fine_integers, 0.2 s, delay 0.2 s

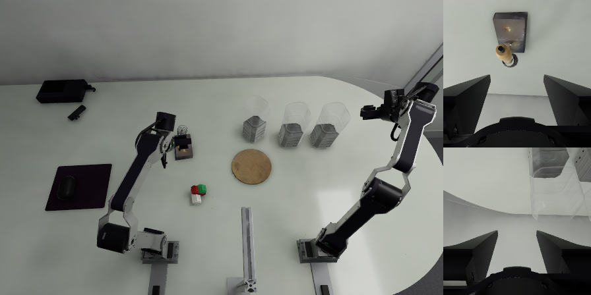R 447 -496 286, 71 5 -70, -7 100 -1, 59. L 350 248 223, 54 6 -84, -12 99 0, 67. Camera -127 41 989, 51 2 -86, 0 -100 -2
44700,-49578,28571,-828,23444,278,5866,35040,24751,22323,-1609,25669,424,6653

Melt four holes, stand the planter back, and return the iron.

44703,-49588,28583,-829,23438,266,5848,32276,25720,25092,-1571,24731,360,7062
